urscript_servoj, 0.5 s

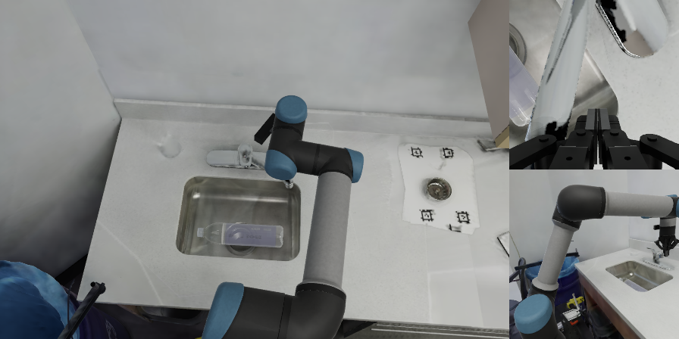R joints -192 -60 69 -98 -90 -67, 709 -16 129, -1 0 -100, 82 -57 -1, 1. Camera 131 75 1252, 45 0 -89, 0 -100 0
servoj([-3.3533, -1.0536, 1.2046, -1.7160, -1.5740, -1.1709])
rq_move(251)

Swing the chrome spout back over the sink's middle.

servoj([-3.3283, -1.1143, 1.2913, -1.7450, -1.5733, -1.1466])
rq_move(255)
